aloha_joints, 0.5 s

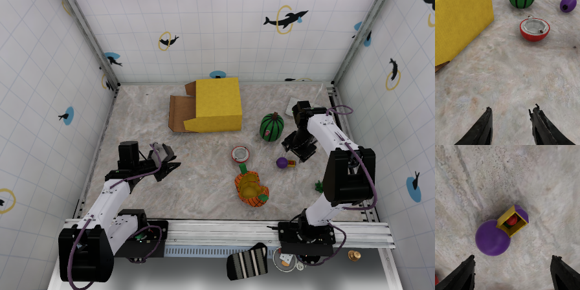R joints 6 94 69 -66 0 53, 278 -282 98, -3 0 -100, -75 -66 2, 63. L joints -1 54 23 -17 48 37, 233 181 131, 46 -73 -50, -84 -54 1, 32. Camera -165 -14 946, 50 4 -87, 2 -100 -3
[-0.014, 0.945, 0.406, -0.289, 0.831, 0.653, 0.35, 0.109, 1.643, 1.202, -1.159, -0.003, 0.928, 0.68]

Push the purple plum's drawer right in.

[-0.014, 0.945, 0.406, -0.289, 0.831, 0.653, 0.35, 0.139, 1.649, 1.192, -1.133, -0.005, 0.456, 0.88]
